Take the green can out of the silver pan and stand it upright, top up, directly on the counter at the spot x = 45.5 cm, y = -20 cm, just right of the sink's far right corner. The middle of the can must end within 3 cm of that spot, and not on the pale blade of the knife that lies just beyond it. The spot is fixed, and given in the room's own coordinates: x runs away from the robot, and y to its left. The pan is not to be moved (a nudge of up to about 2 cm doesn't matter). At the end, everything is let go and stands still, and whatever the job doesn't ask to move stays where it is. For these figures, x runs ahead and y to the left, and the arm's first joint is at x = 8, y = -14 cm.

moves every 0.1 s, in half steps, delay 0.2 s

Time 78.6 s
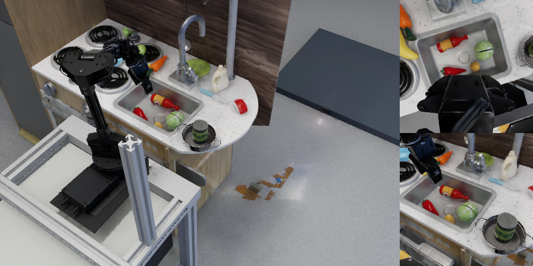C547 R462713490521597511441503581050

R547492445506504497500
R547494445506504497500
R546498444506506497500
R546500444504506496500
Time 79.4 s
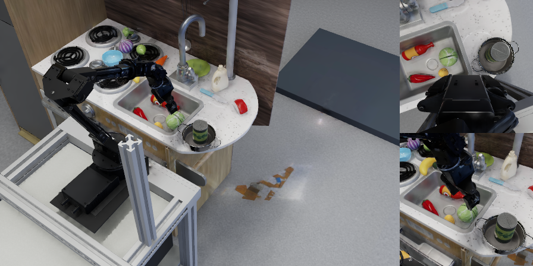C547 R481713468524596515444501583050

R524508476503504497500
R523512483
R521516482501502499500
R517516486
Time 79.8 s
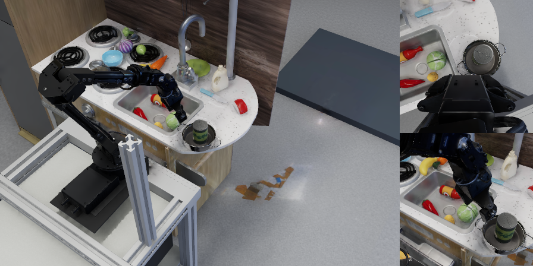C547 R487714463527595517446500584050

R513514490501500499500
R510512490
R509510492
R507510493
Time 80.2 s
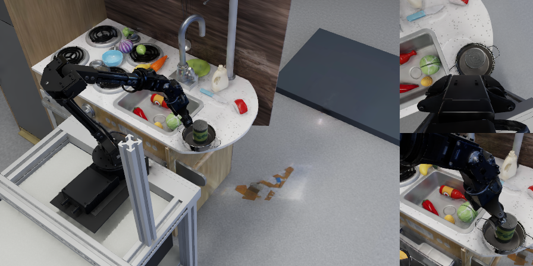C547 R490717460528594518447500585050

R509510494500500500500
R509508494
R503504497
hold
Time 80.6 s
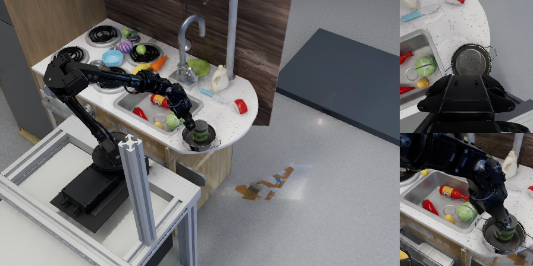C547 R492718459528594517448500585050

hold
hold
R516518504
R532534510501500499500
R532540510
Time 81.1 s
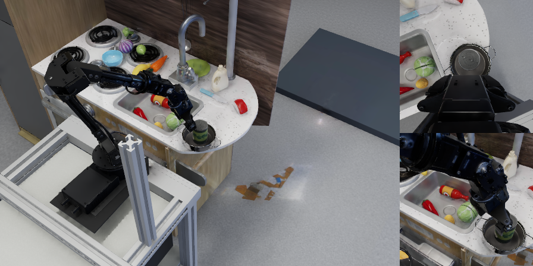C547 R494719459529594518447500585050

R531536511499502501500
R528526514
R524524513
R518516510501500499500
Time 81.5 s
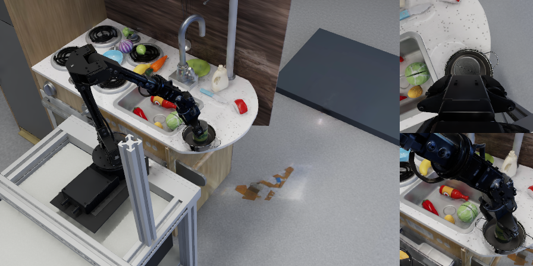C547 R499727461527595517449499586050

R514512509
R511504509
R508500506
R507498504501500499460
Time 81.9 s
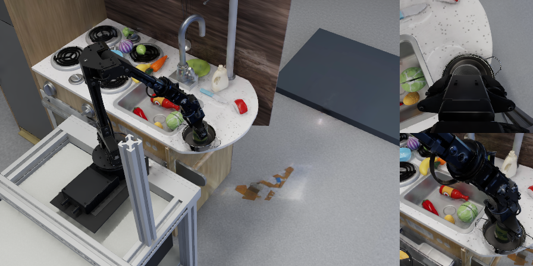C547 R501731462527595517449499586050

R506498506501502499460
R506498503501502499460
R506496503500498497460
R503498503500500497460
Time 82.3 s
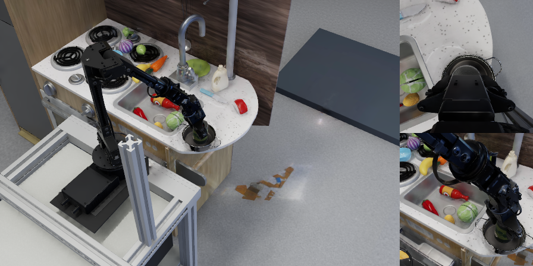C547 R501731462527595517449499586043

R504486504
R503474503
R500462500
R500448500
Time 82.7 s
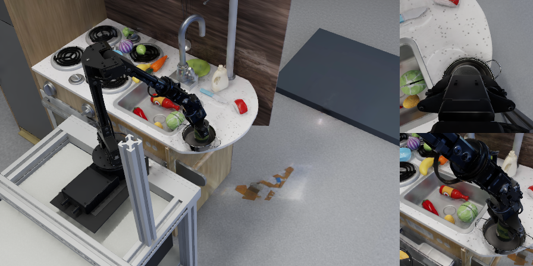C547 R502729463527595517449499586043

R503444503
R506446503
R504468501
R501486501
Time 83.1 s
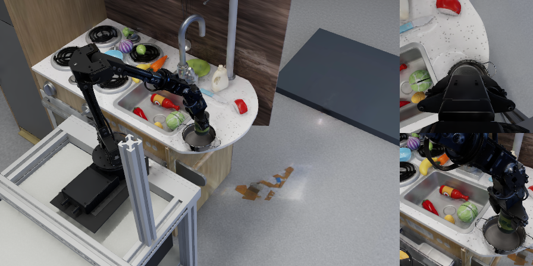C547 R502720463527595517449499586043

R499496499
hold
R497498497
R497498497
R499498499
hold
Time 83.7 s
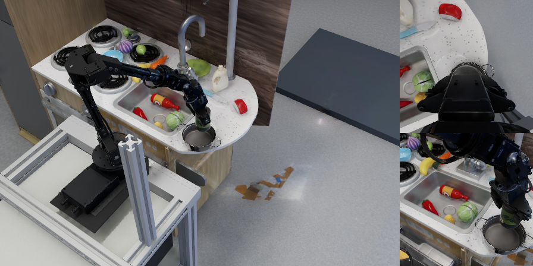C547 R503718464528594518449499586043

hold
hold
R504498530500492500490
R511498559499484501490
R514498559499484501490
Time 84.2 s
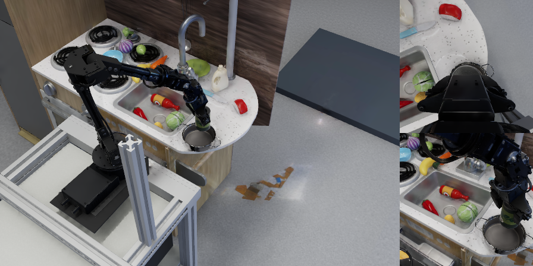C547 R504717464529594518449499586043

R510508564500482503490
R512508569499482501490
R515508575499482501490
R507510550499488501490
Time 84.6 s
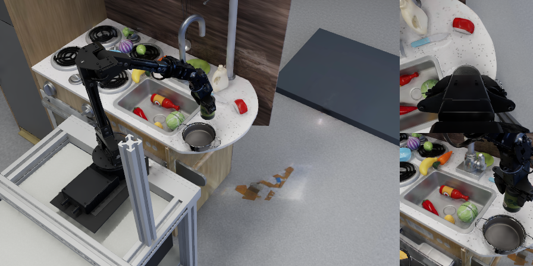C547 R507716477527594521440499580043

R507524544499490501490
R514532551499490501490
R515534552499490501490
R507524533499492501490
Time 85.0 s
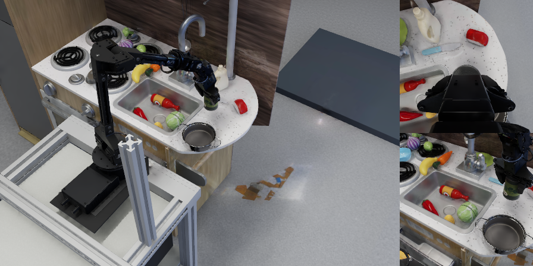C547 R510719487525594522434499576043

R504528518
R501534513
R501536510
R500530508
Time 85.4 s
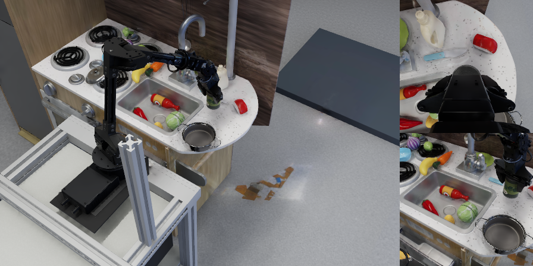C547 R512724491524595522433499574043

R500526508
R499518507
R497516506
R499518504
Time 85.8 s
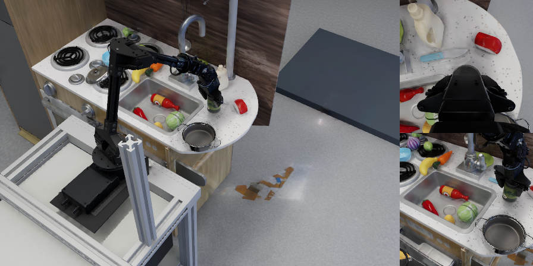C547 R512728491523595522433499574043

R499520504
R496524504
R496518504
R496512501
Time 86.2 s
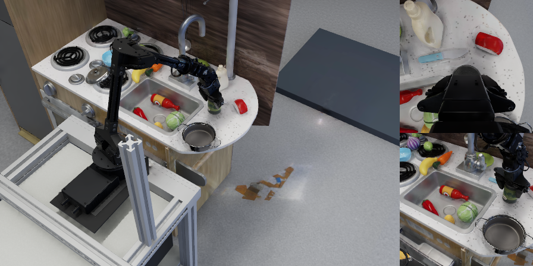C547 R513730492524594523433499574043

R496508501
R496508501
R496508501
R497506503
R496506501
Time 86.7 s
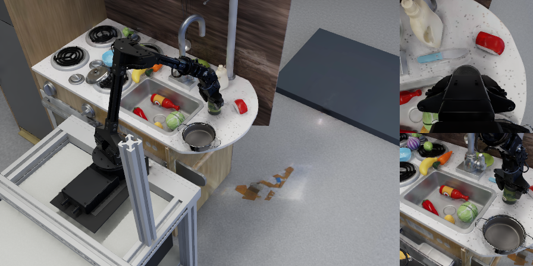C547 R513731492524594523432499574043

R497504500
hold
hold
hold
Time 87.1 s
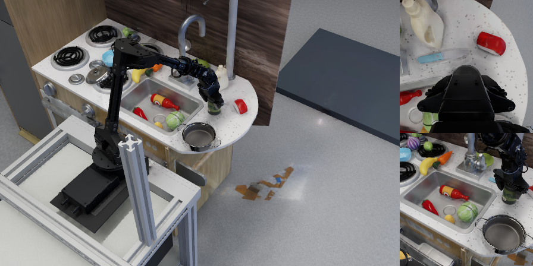C547 R513731493524594523432499573043

R500500500500500500514
R500502500500500500507
R499500501500500500506
hold
hold
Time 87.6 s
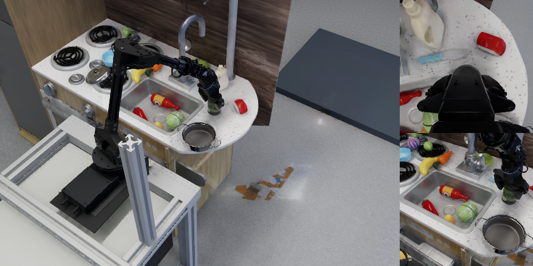C547 R513731493524594523432499573049

hold
R496484496
R492466491
R486440486
R483418483
R482408482
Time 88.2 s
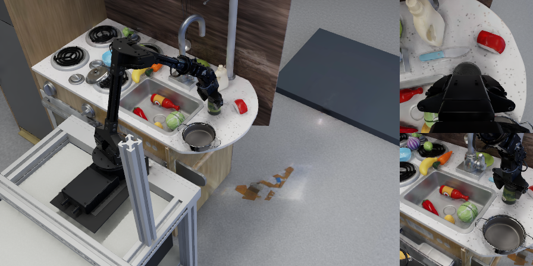C547 R511727491523595522432500573049

R483404480
R489438489
R500472497
R503490500
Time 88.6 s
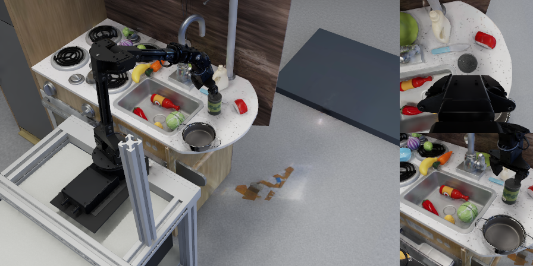C547 R507712488524594523431500573049

R503492500
R500494500
R501494499
R501494501
R503496500
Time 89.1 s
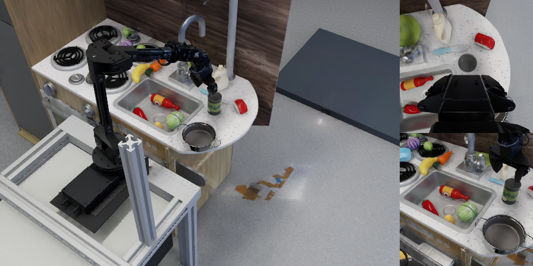C547 R507711488523595522431500573049

R501496501
hold
hold
hold
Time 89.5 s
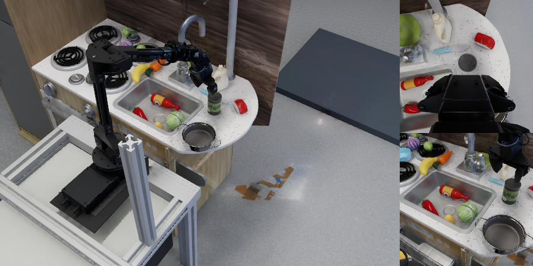C547 R506711488523595522431500573049

hold
hold
hold
hold
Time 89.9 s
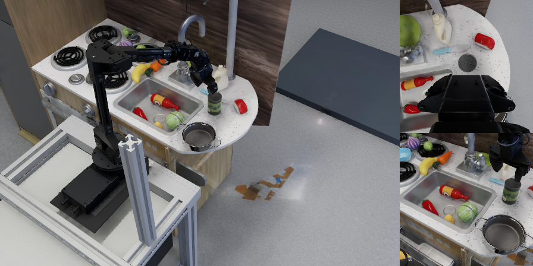C547 R507711488524595522431500573049

hold
hold
hold
hold
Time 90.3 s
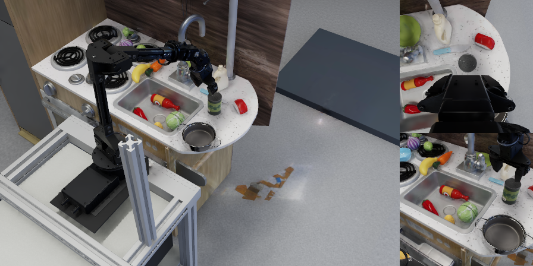C547 R507711488524595522431500573049

hold
hold
hold
hold
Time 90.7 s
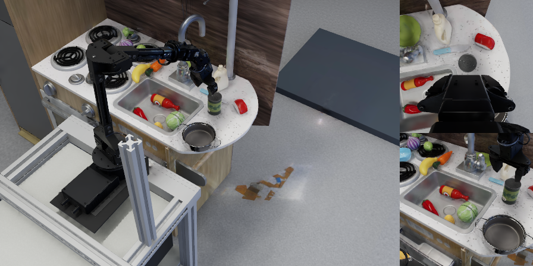C547 R507711488524595522431500573049

done
